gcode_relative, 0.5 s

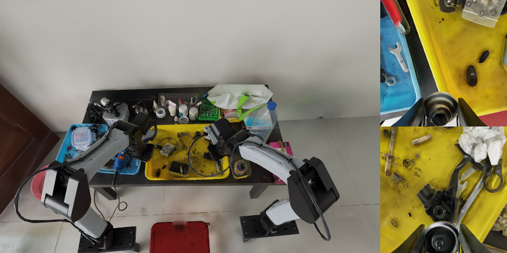R 296 -139 104, 38 19 -91, 46 -89 1, 30. L 289 159 106, 9 -4 -100, -34 -94 0, 29. Camera -113 -20 925, 55 -2 -84, -8 -100 -3

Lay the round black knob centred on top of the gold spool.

T1 G91 G1 X-27.1 Y-46.2 Z1.1 A0.0 B0.4 C-1.4 S24.7
T2 G91 G1 X-14.6 Y-69.4 Z-0.4 A0.0 B0.2 C0.6 S23.9
